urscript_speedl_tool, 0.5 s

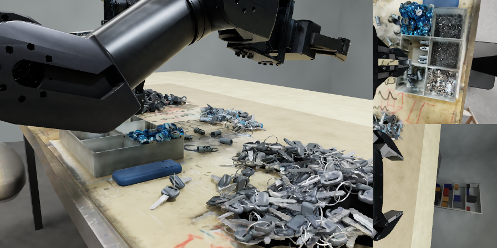R 247 32 641, 73 28 62, 65 -3 -76, 107. L -115 148 725, 1 100 2, -64 -1 77, 12. Camera 226, 0 25 97, 100 -1 0

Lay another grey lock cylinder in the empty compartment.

speedl(in_tool([0.000, 0.000, 0.000, 0.00, 0.00, 0.00]), a=5) # right
rq_move(0) # right
speedl(in_tool([0.034, -0.040, 0.007, 0.02, 0.02, 0.16]), a=5) # left
rq_move(255) # left
